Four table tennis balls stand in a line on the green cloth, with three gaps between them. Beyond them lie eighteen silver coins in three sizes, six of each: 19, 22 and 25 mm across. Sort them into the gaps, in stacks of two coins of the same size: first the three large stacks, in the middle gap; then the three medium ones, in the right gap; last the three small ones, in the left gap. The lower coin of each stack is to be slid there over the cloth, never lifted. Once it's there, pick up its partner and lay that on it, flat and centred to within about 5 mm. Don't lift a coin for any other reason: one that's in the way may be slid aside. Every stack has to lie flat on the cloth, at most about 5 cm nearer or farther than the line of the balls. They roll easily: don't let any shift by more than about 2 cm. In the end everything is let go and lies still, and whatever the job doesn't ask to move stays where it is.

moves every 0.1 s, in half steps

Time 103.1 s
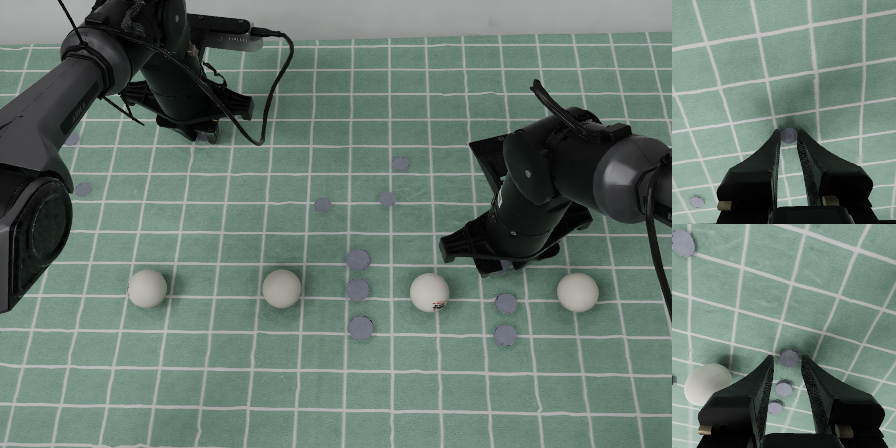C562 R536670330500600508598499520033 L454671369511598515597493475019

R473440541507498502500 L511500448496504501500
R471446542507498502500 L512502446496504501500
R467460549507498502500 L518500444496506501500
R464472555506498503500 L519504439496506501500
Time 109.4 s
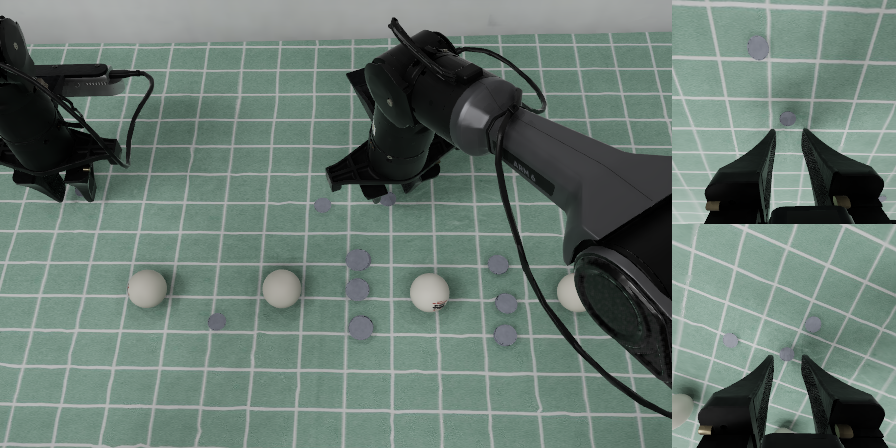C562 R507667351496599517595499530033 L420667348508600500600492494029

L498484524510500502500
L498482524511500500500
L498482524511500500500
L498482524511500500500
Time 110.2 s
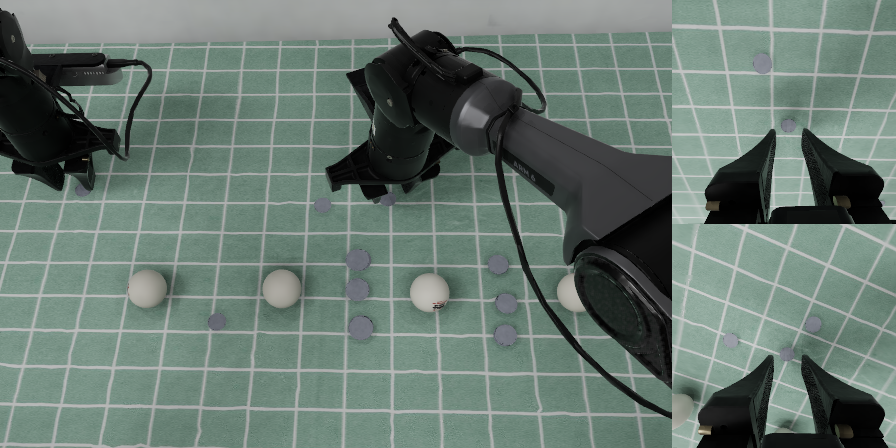C562 R507667351496599517595499530033 L420666351507600504600493493029

hold
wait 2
R500510500
R500520500
R499530499
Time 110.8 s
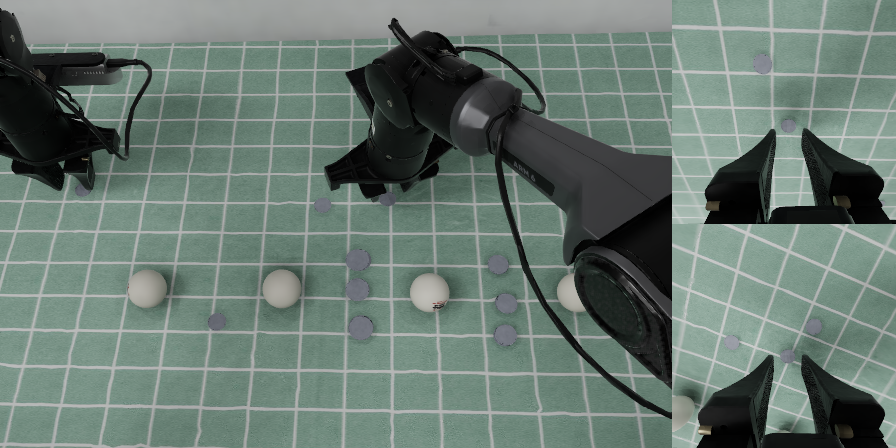C562 R507667352495598518595500530033 L420666351507600504600493493029

R501538496
R503536494
R503530494
R503522494
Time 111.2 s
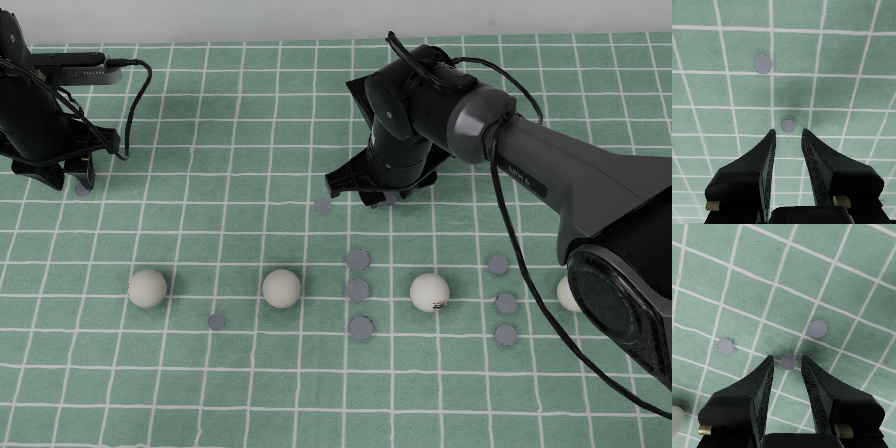C562 R507671352495598518595500530033 L420666351508600504600493493029

R503516494
R503514494
R503512494
R503512494
R503512494
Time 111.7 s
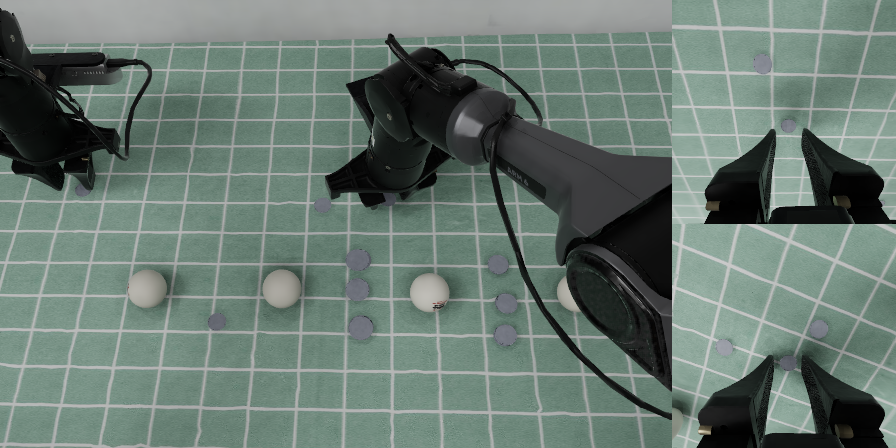C562 R507672352495598517595500530033 L420666351508600504600493494029

R503510494
R503506497
R503506497
R503506497499498499479
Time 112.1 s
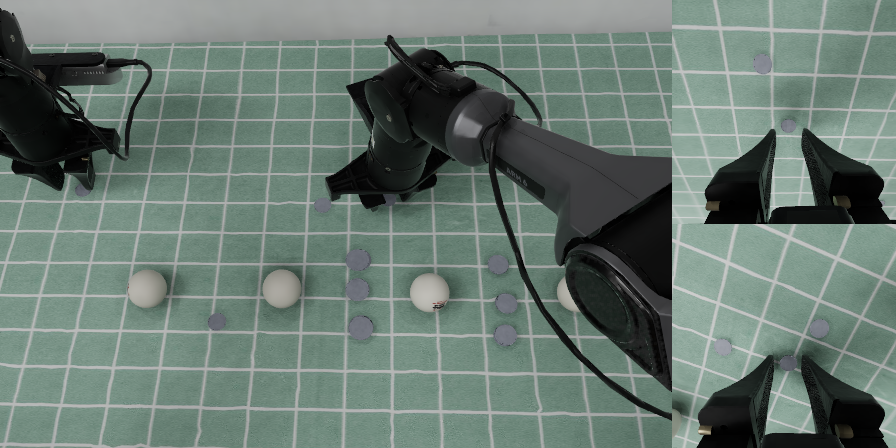C562 R506672352495598517595500530027 L420666351508600504600493494029

R503506497499498499479
R503506497499498499490
R503504497499500499494
R504504499499500499493
R504506499499500499493
R503494497499500499504
R503482497
R490458487499498499490
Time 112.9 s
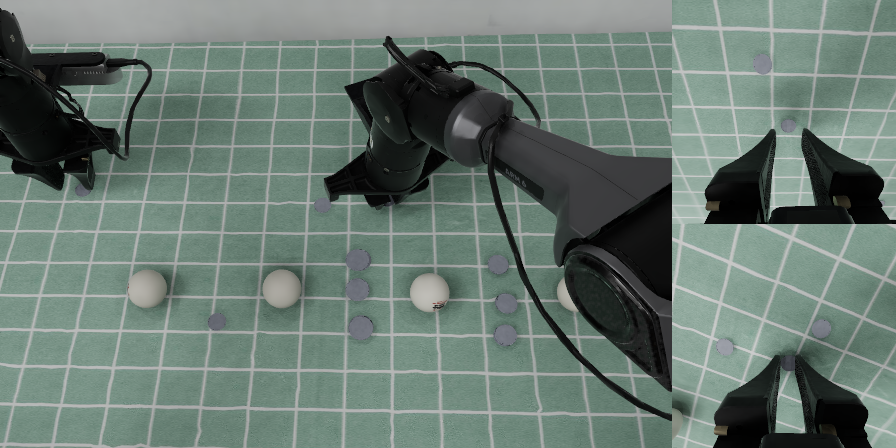C562 R506672351495598517595500530018 L420666351508600504600493493029

R475434480501494499490
R440422458503488500504
R405412442507482504500
R381422429508480506500
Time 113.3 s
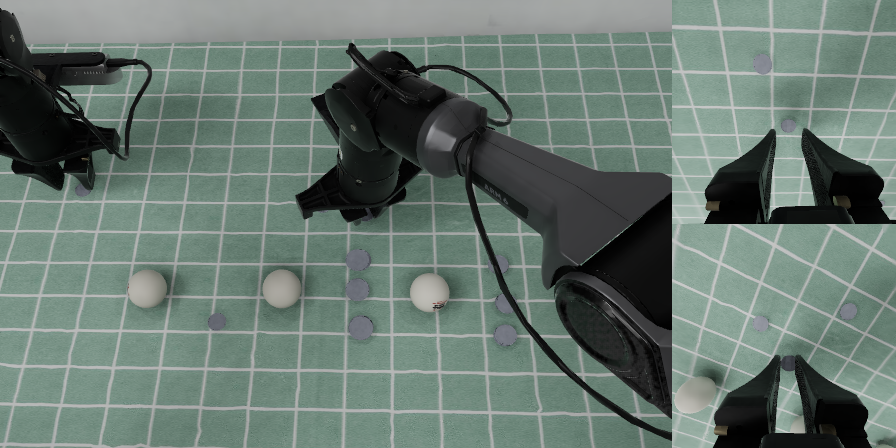C562 R497666342496599514593498538018 L420666351508600504600493493029

R374434422508478506500
R371450419507478504500
R373460418507478504500
R382476422504480501500
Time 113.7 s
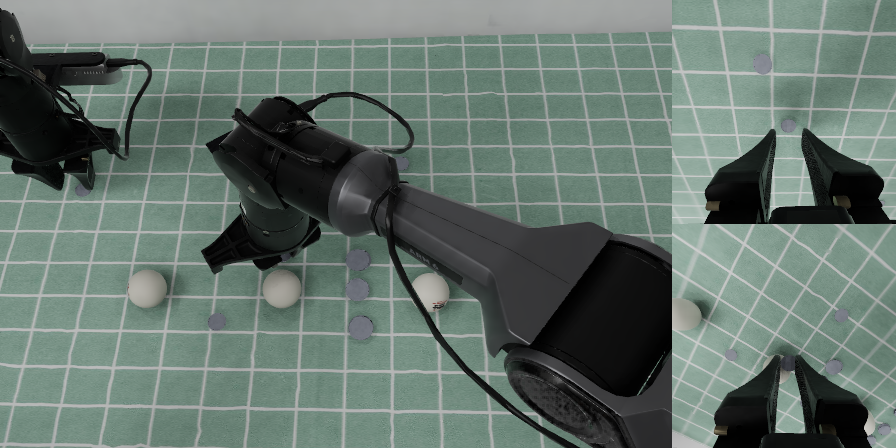C562 R475660327492599515586499550018 L420666351508600504600493493029

R394490428501482501500
R415500444501486501500
R430504457501488501500
R454504475503494503500
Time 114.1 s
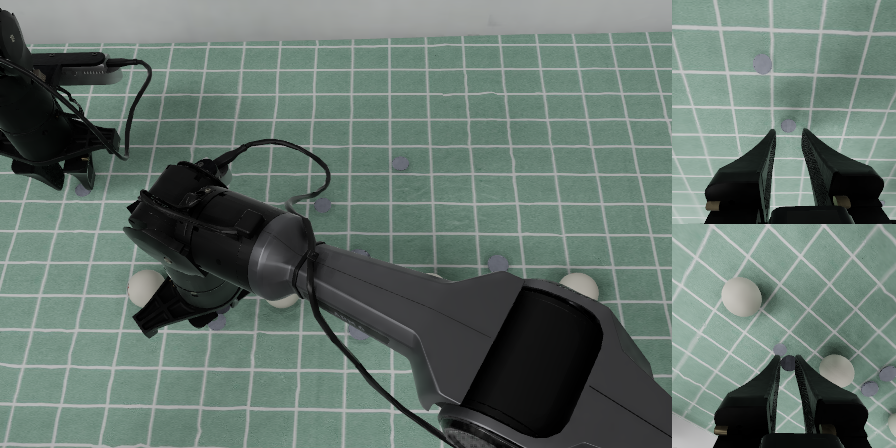C562 R461664315492599513581498559018 L420666351508600504600493493029

R470500490
R484492501
R487482507504500504500
R489478511506500506500
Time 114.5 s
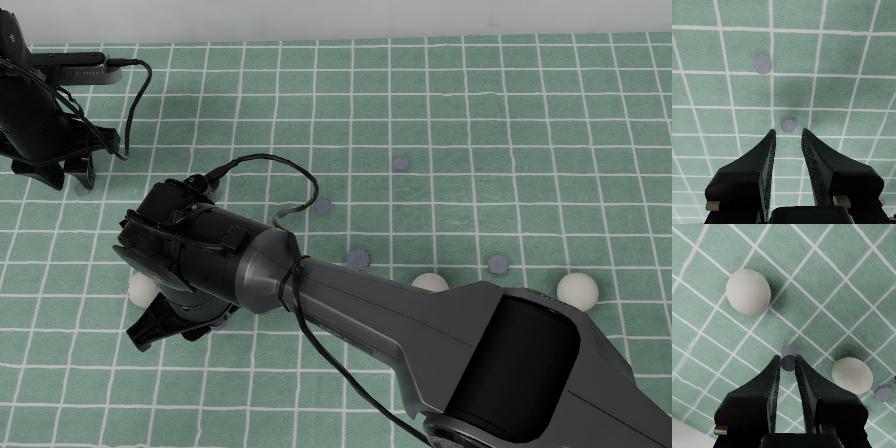C562 R460667314493599513581498559018 L420666351508600504600493494029

R489476511506500506500
R490476510504500504500
R490476510504500504500
R496482507
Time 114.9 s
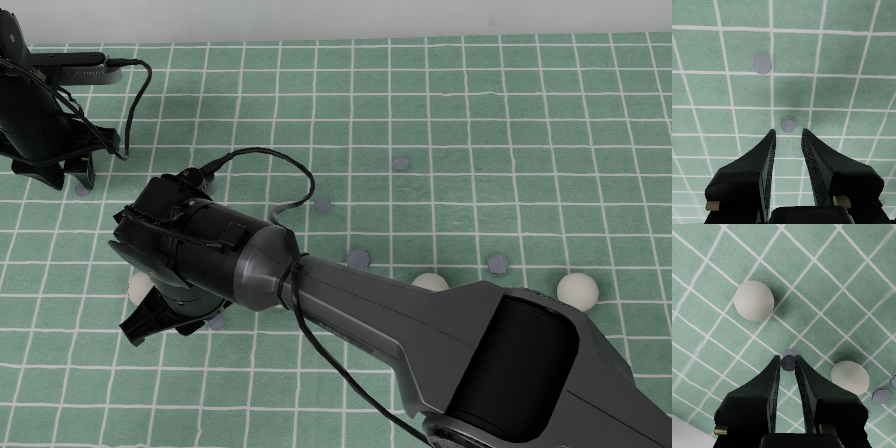C562 R458665315491599514581499559018 L420666351508600504600493494029

R499490504
R499492501
R500492500
R500496500
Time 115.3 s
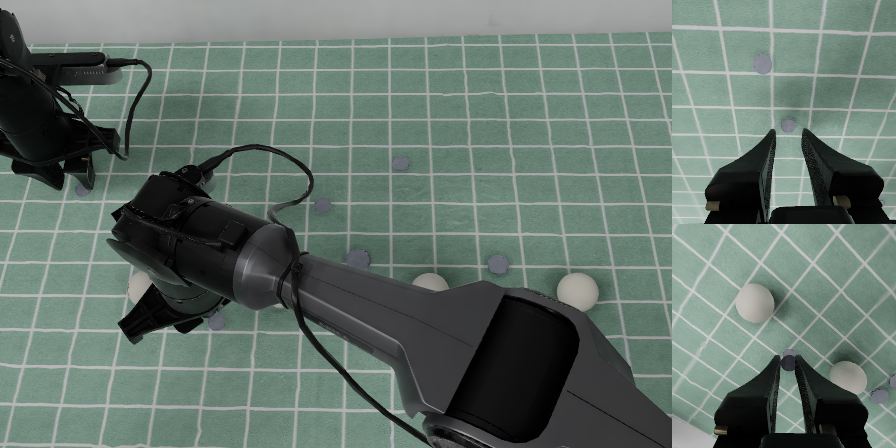C562 R458664315491599515581498559018 L420666351508600504600493494029

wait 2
R501510499 L499508501
R504522496 L499518501
R506532494 L500526500
R503536497501500501490 L500536500
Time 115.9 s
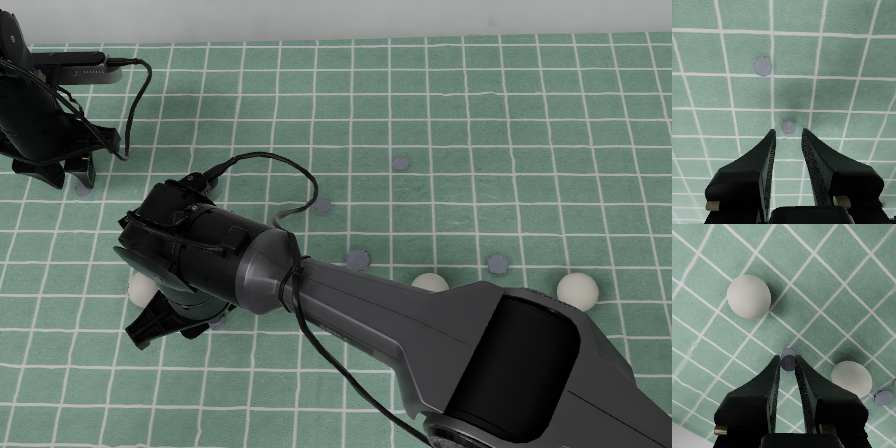C562 R459667315492599514581498559018 L420666351507600505600493493029

R500530500 L500536497
R500524500500500503504 L500534497
R500516500 L500526497
R499510499500500500490 L500520497
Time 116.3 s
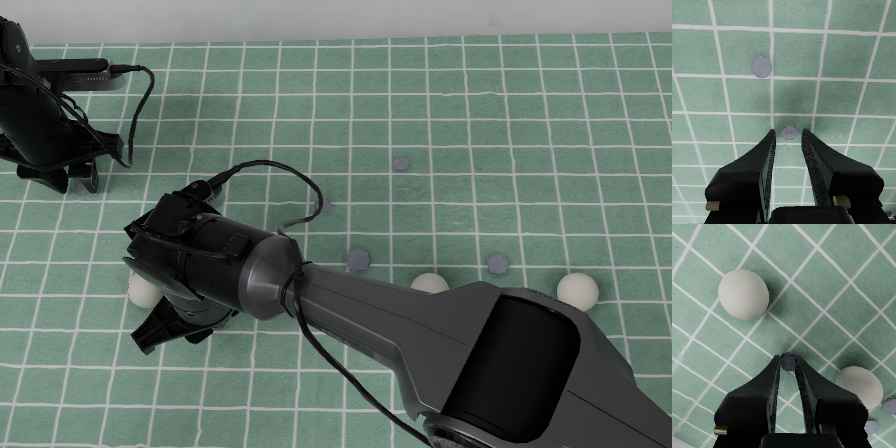C562 R459670315492599515581498559018 L419669352507600505600493494029

R499508499 L500518494
R499508499499500501504 L500518494
R500508500 L501514496
R499508499500500500490 L500510497
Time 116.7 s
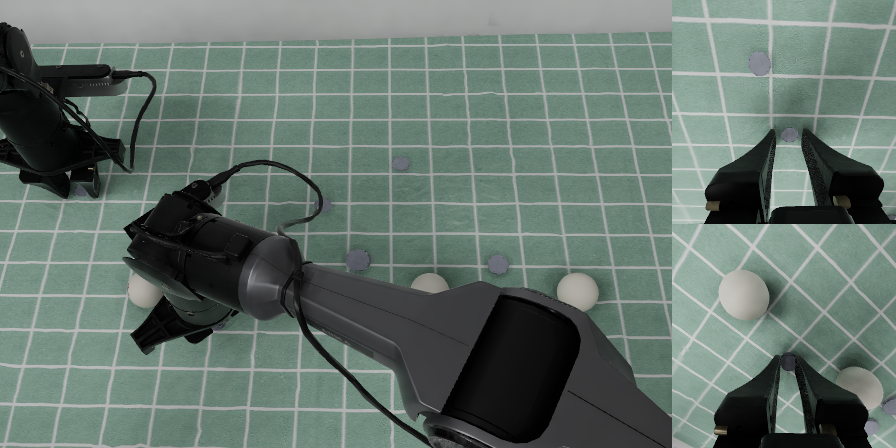C562 R459670315491599515581498559018 L419671351508600504600493494029

R500508497
R500508497500502500504
R501506499
R501504499500500500490
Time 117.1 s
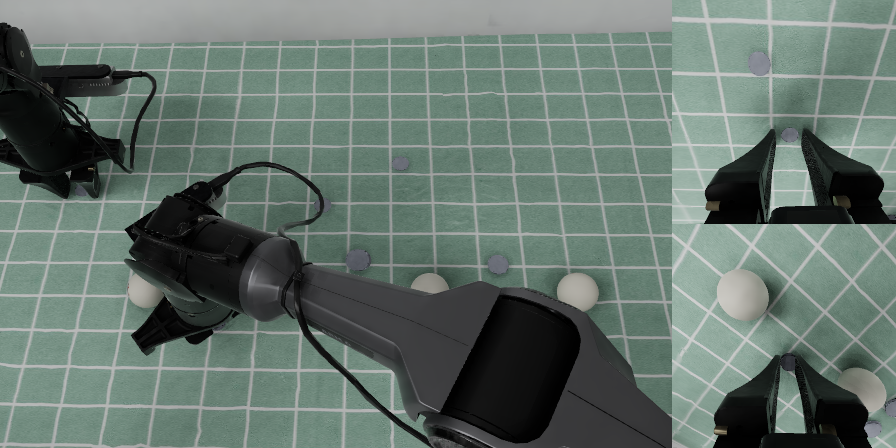C562 R459671315491598515581498559018 L419671351508600504600493493029

hold
R500502500500500500504
hold
R500498500500500500490
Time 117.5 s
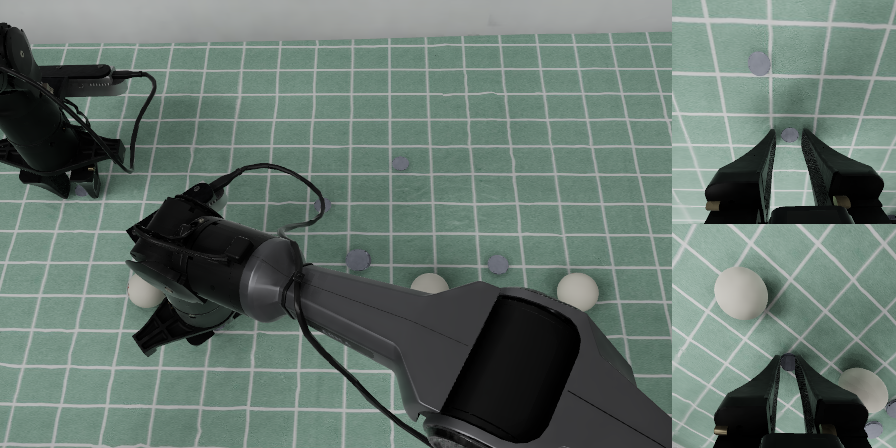C562 R459671315491599515581498559018 L419671351508600504600493493029

R500498500500500500514 L500502500500500500485
R500498500500500500512 L500502500500500500485
R500498500500500500507 L500502500500500500492
L500502497500500500495
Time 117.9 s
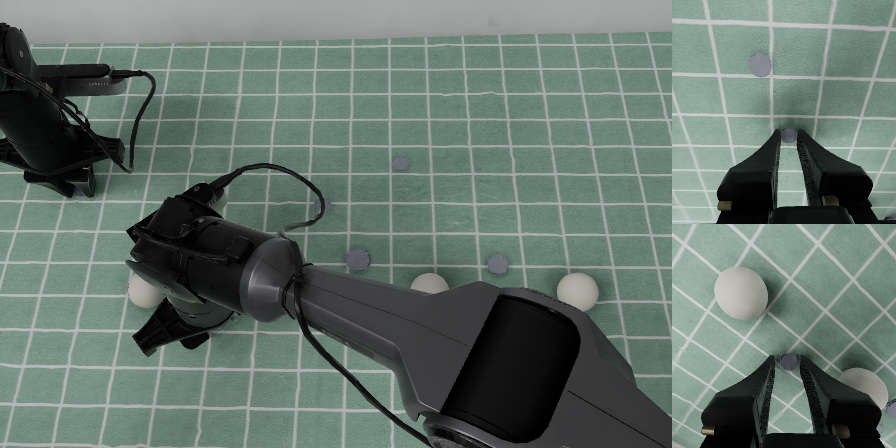C562 R459671315491599515581498559030 L419671351508600505600493494019

L500502497500500500495
L500502497500500500495
L500500497500500500505
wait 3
R500484500
R501474501
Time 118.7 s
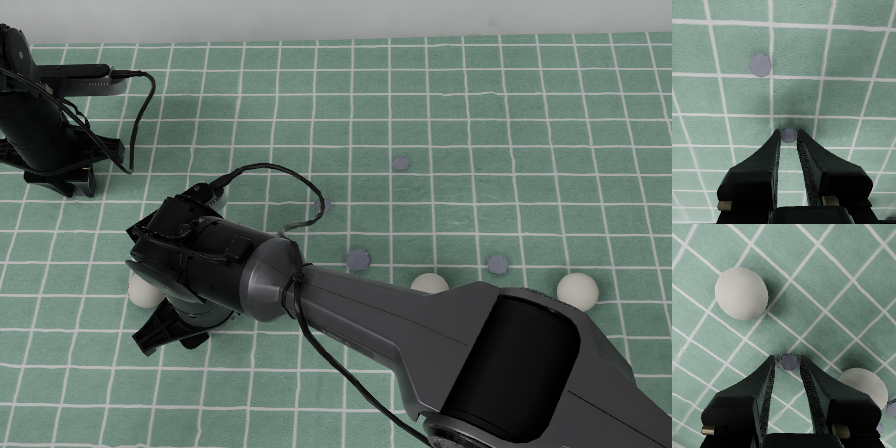C562 R459671315491599515581498559030 L419671351508600505600493494019

R510454510500502500500 L500500497
R518438519501504501500 L500498497
R529432530503506503500
R542434546504510504500 L501496499
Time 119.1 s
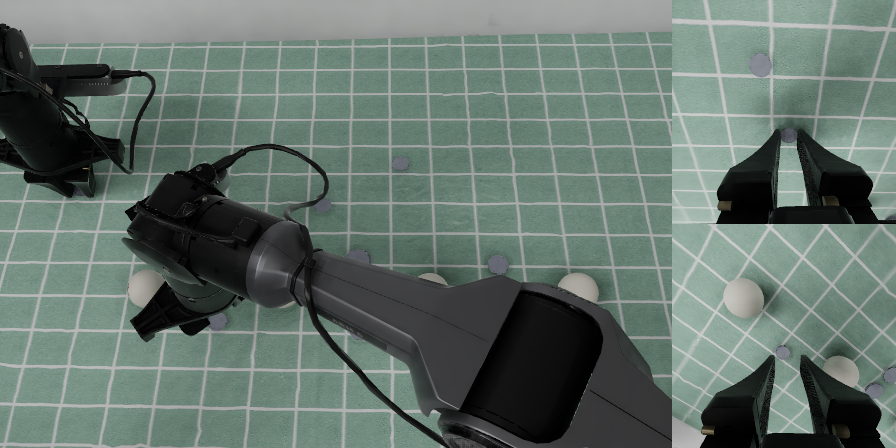C562 R462663317491598515582498557030 L419671351508600505600493494019

R540450544503508503500 L501496499
R549462547501508501500 L504494496
R557470548500508500500 L509492492
R563470550500510500500 L513490490
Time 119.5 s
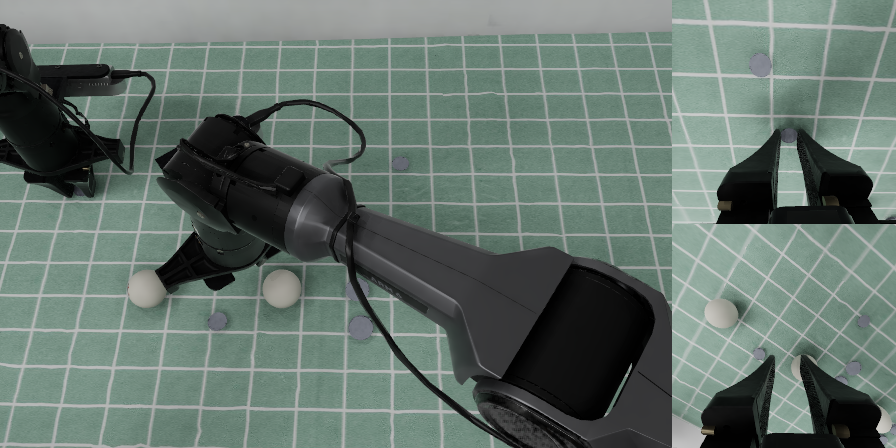C562 R469656325491598518585498552030 L419671351508600506600493494019

R566474556500512500500 L526490483497504500500
R566478556500512500500 L537490475497508500500
R566484553500512500500 L543494472500508500500
R567488555500512500500 L547498471500508500500
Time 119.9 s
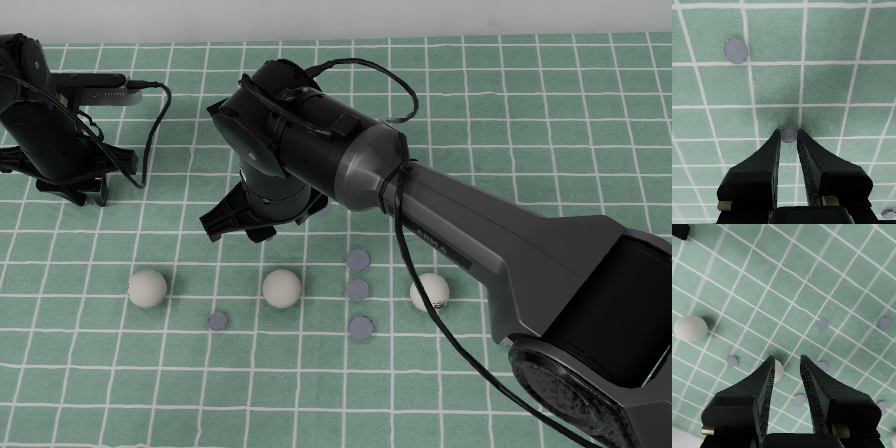C562 R478653334492598519589498546030 L423671348508600504599493490018

R568490556499512501500 L550500471500508500500
R566492556499512501500 L553502468500508500500
R564498555499512501500 L554502464499508499500
R564504555499512501500 L553498460497508500500
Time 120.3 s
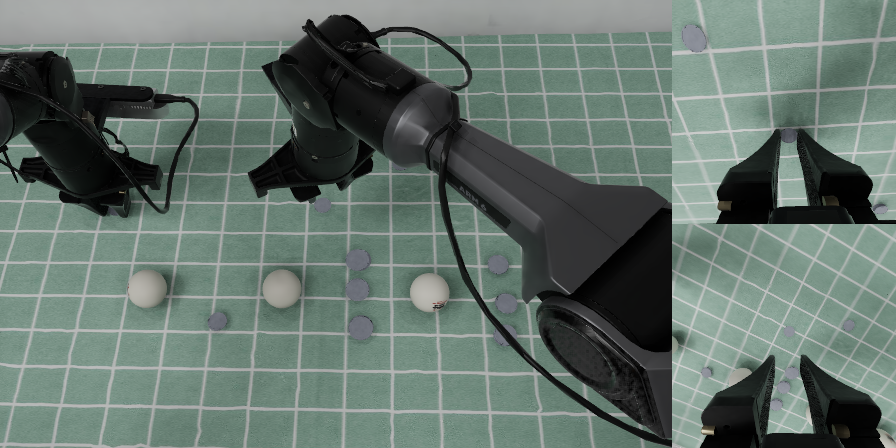C562 R489653344494598520592498539030 L430671345508600506599493485018

R563508553499510501500 L550496460497508500500
R561516555499510501500 L554502456496510499500
R560520559499512501500 L557504456497510500500
R546520550500510503500 L550506463497508500500
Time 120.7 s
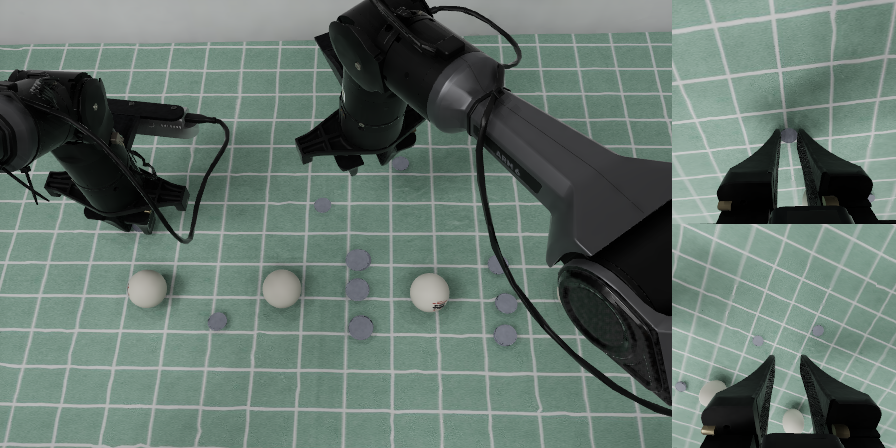C562 R502655354496598519595498532030 L439671339508599506597493479018

R545522549500508503500 L557504458497510500500
R545528549500508503500 L563506453496512501500
R538534544500508503500 L570506446494514500500
R531540537500506503500 L572502444494516500500
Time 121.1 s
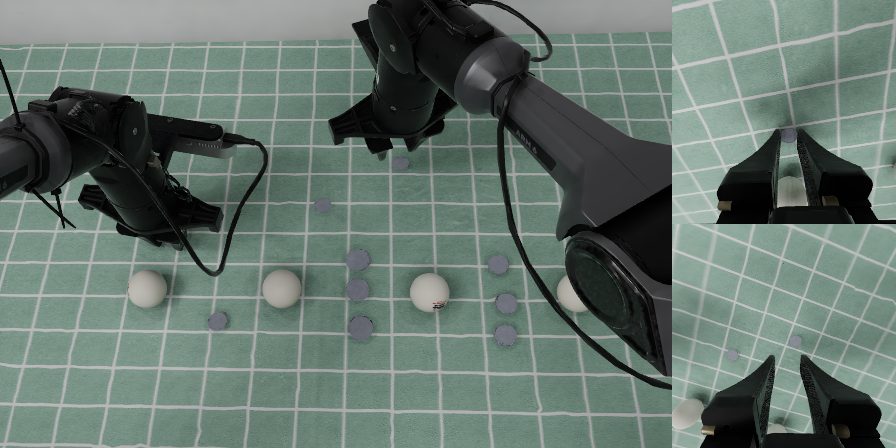C562 R509659360497598519596498527030 L449671333509599506596493472018

R515534524 L565506440496516501500
R505526514 L555510439496512501500
R500520508 L540506447496510501500
R501518504 L539498443496508501500
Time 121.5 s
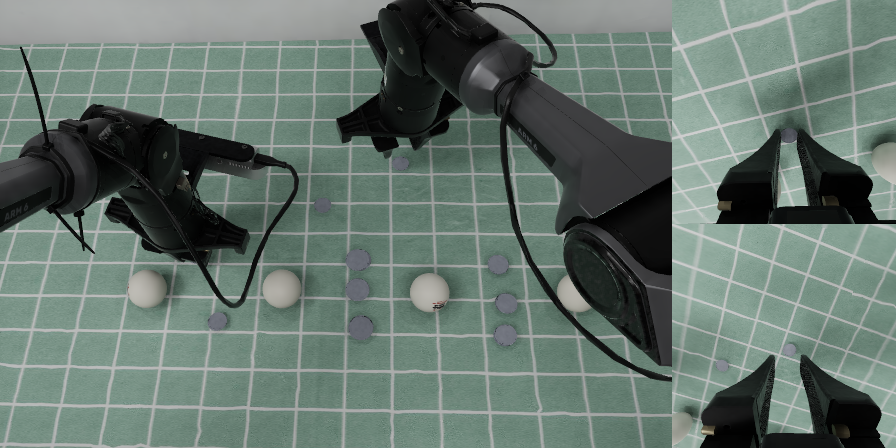C562 R510662363496598520596498526030 L456671328509599506594493465018

R503518503 L533498440494508503500
R503518500 L521502452494506503500
R503518500 L510496465496504501500
R503518500 L506494469
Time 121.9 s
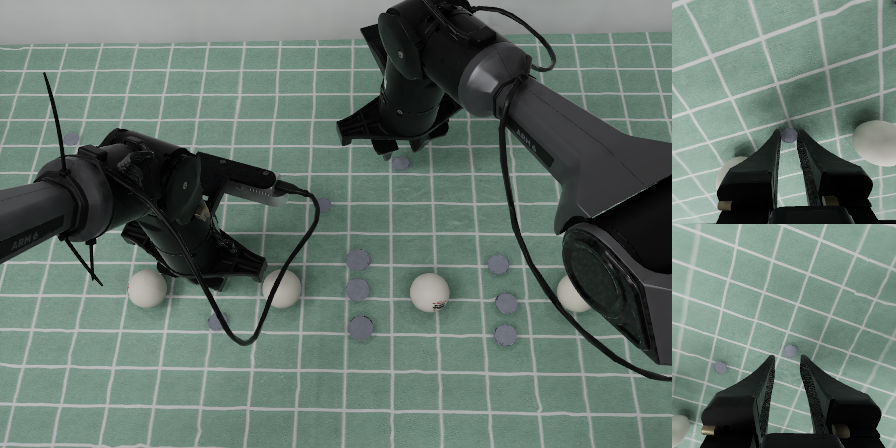C562 R510663363496598520596498526030 L459671322509599505592493462018

R503518500 L505498473
R503516500 L506502475496502501500
R503514500 L506504475
R503514500 L506500475497504503500
